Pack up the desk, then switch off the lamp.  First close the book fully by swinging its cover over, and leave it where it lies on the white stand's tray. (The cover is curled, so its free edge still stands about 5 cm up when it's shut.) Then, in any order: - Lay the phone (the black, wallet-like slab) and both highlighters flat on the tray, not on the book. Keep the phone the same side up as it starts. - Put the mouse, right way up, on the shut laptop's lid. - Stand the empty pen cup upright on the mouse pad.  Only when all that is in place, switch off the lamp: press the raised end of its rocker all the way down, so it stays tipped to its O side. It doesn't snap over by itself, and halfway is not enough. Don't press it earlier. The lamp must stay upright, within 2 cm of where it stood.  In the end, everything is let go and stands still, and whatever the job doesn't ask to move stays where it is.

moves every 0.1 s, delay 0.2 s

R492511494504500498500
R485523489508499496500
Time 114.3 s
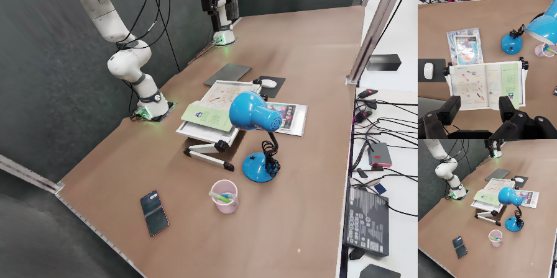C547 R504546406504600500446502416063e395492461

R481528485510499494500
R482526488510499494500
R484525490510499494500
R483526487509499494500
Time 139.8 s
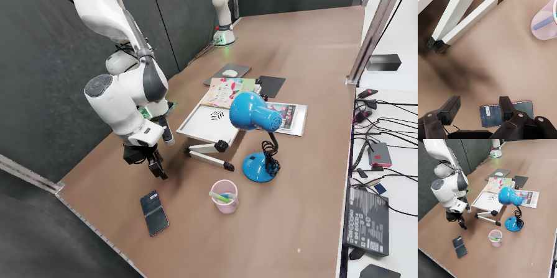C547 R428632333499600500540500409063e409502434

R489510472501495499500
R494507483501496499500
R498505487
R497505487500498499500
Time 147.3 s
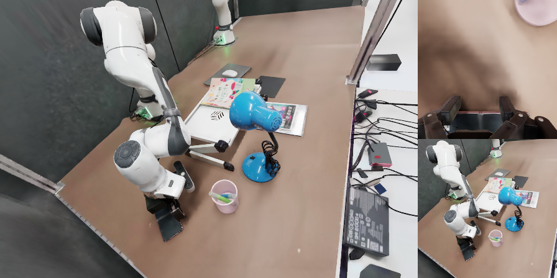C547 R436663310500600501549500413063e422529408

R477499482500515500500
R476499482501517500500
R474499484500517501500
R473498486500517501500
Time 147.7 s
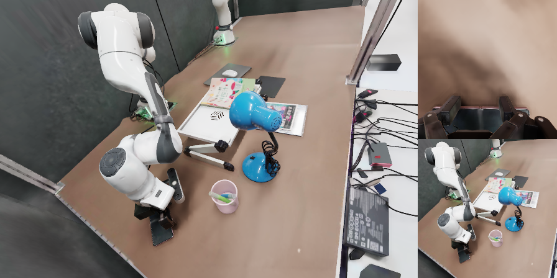C547 R428663304501600500531500405063e420531406

R470498489500513501500
R466498492501509500500
R470498494500506500500
R471498496500503500500
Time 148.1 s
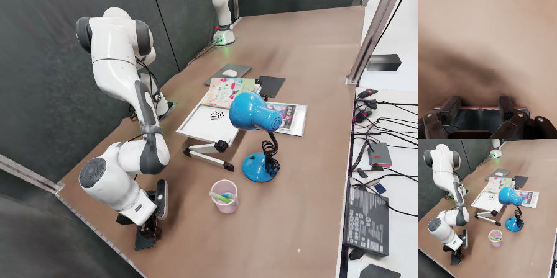C547 R414663299500600500511500401063e416534402

R470498497
R470499498
R467498497
R469498498
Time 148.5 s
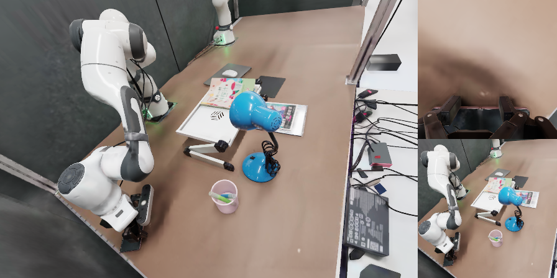C547 R402663297500600500510500400063e412534400

R472499498
R472499496500507500500
R474499493500513500500
R470498493500516500500
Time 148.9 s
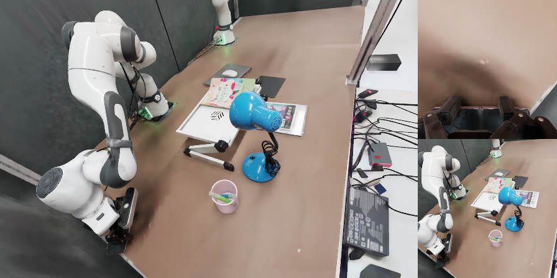C547 R391663296501600500506500400063e407534398

R469498494501518500500
R470498497501518500500
R471498498500517501500
R470498502500517501500
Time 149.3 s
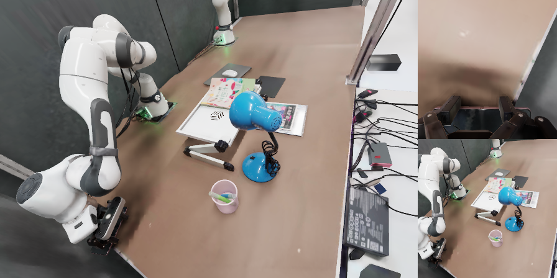C547 R378663293501600501480501402063e403537396

R469498503500518500500
R475498504500515500500
R480498504500511500500
R496490501501504501500
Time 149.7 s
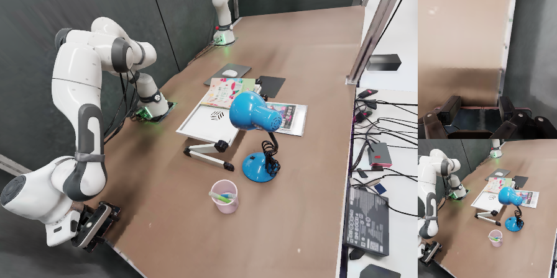C547 R365663294501600500455500411063e400537395

R506482497501499502500
R507479497501491505500
R502483501501485508500
R497488504501483509500
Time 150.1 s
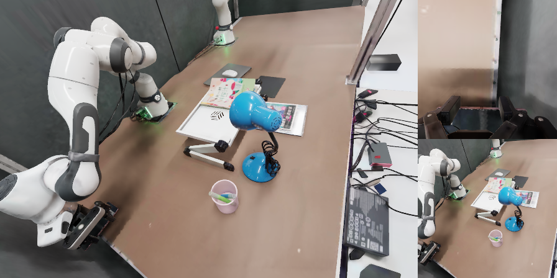C547 R366658293498600500459499409063e401536396

R497487502501483509500
R498485502502483509500
R498485501503484509500
R497488499504484509500
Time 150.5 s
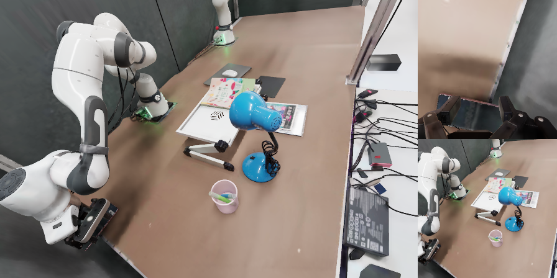C547 R366654293486599500484498401063e404534398

R496489497504483509500
R494491494505484509500
R493493493505484509500
R493495491506484509500
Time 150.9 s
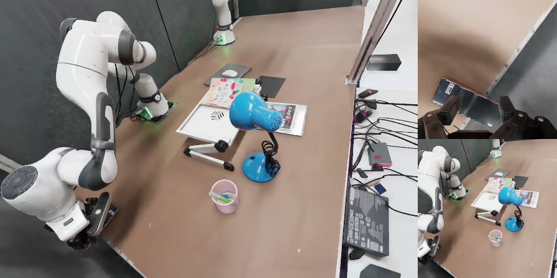C547 R364650291472596500512504401063e407535398

R492494491506484509500
R492493490506485509500
R493493490506485509500
R493494490507485509500
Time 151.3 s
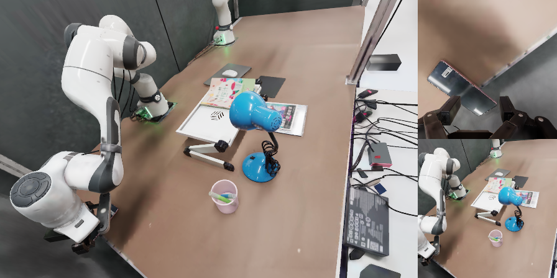C547 R362649288462592500532514406063e408538397

R493494490508485509500
R492494490509485509500
R492493490509486509500
R493496492509486509500
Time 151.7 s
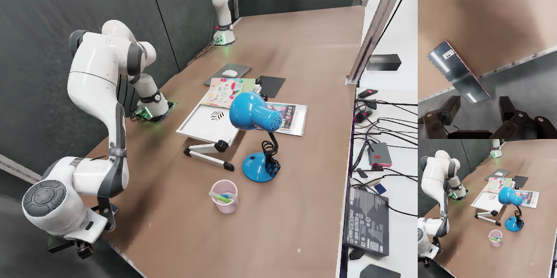C547 R359647283449586501552531420063e409544394

R494498493509486509500
R495502496510486509492
R495503497510487509492
R497504499510489508487
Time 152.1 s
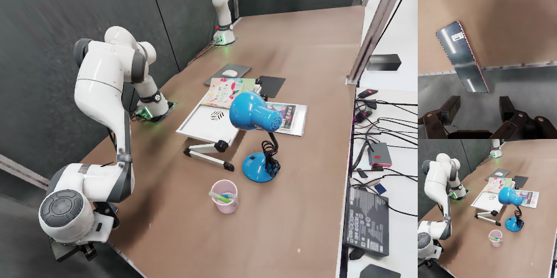C547 R357649281439579501562548439058e410550393

R497504500508490507493
R497502500507492506494
R497502501506493506494
R497502501507493506494
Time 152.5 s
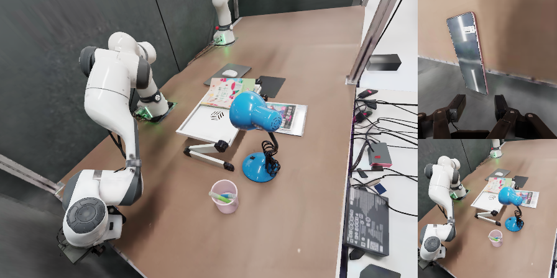C547 R356652281432573501565561454047e411555392

R498503500507492506495
R498500499505495504500
R499497499
R499495499
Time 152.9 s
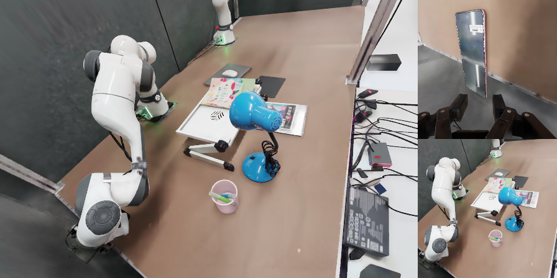C547 R356654281428569501565568466041e412557391

R499496500
R499497500
R499497500
R500498500
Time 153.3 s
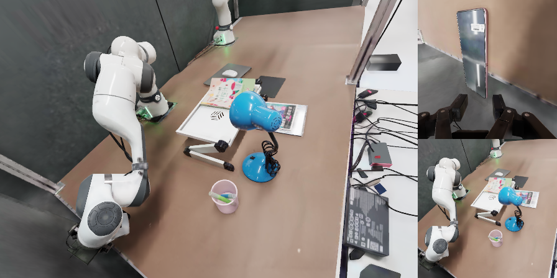C547 R356654281428569501565568466041e412558391

hold
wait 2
R494507502501502500500
R487515504502503499500
R485519501502502499500
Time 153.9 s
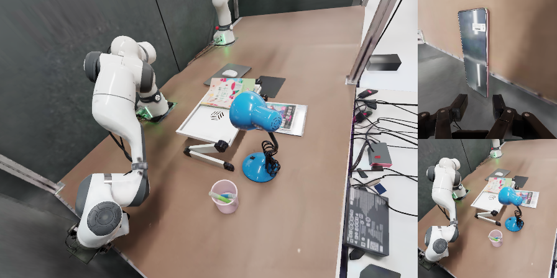C547 R354654282427569503564569465041e410559391

R488515498
R492510498
R492510500
R493508499500500499460
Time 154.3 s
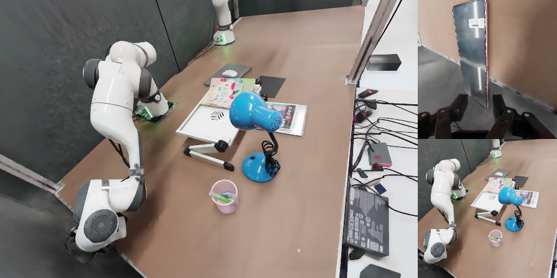C547 R350659282428569505564569465041e408562389

R497504499499500499460
R502500498500500499461
R501500500500500500468
R500501500500500500475
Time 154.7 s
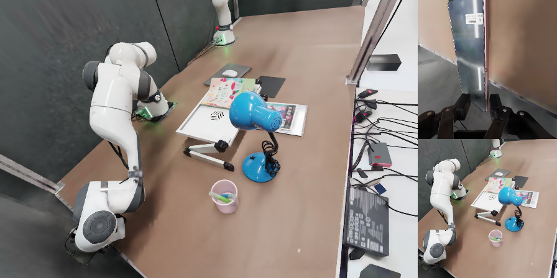C547 R348661282428569504564569465023e407563389

R500503500500500499478
R501503500500500499479
R501503500500500499479
R501503501
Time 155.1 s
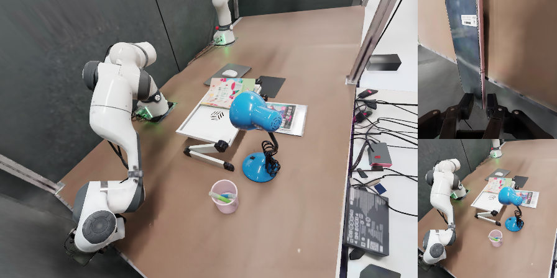C547 R348661282428569504564569465021e407563389

R501503501
R501502501
R501502501
R498496502
R495490504
R493485506
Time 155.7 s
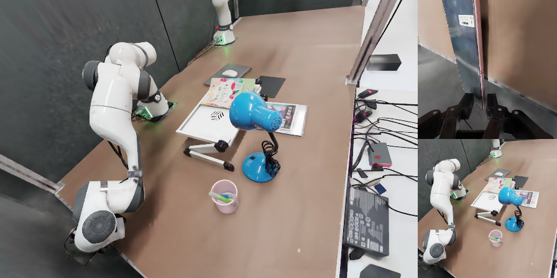C547 R347661282428569504564568465021e407562389

R492483506500500501481
R490484505500500501483
R489484506500500501485
R490483508500499500487
